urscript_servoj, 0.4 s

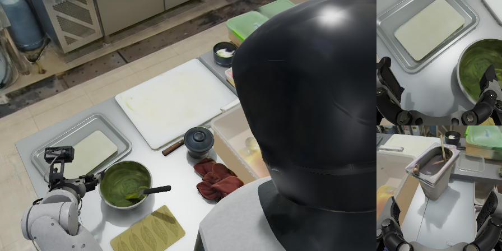R joints -96 -70 148 -118 -15 -49 72, 356 -444 251, 89 37 -27, 39 -92 1, 121. L joints 83 -84 -116 -116 61 -34 -71, 456 339 136, 76 -23 -60, -29 -96 1, 121. Camera -78 218 969, 56 -23 -80, -37 -93 0
servoj([-1.6676, -1.2200, 2.5863, -2.0675, -0.2545, -0.8486, 1.2630]) # right
rq_move(0) # right
servoj([1.4480, -1.4706, -2.0225, -2.0271, 1.0600, -0.5973, -1.2333]) # left
rq_move(0) # left

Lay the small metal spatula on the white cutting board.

servoj([-1.6950, -1.1167, 2.4622, -2.1644, -0.2781, -0.7102, 1.2867]) # right
rq_move(16) # right
servoj([1.3917, -1.4249, -2.0399, -1.9421, 1.0394, -0.6191, -1.2280]) # left
